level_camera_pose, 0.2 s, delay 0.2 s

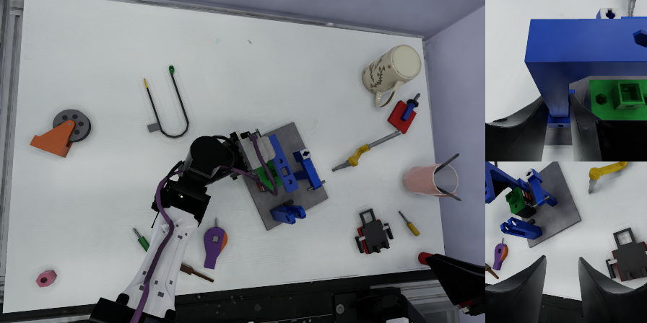R 489 453 -122, -32 48 82, 87 48 6, 32. L 180 606 108, 88 23 41, 42 1 -91, 20. Camera 700, 23 97 12, 97 -23 0
R622613219468548582587548506032 L545652277588523541542501409020

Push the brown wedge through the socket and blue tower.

R622613219468548582587548506033 L545652277588523541542501409040
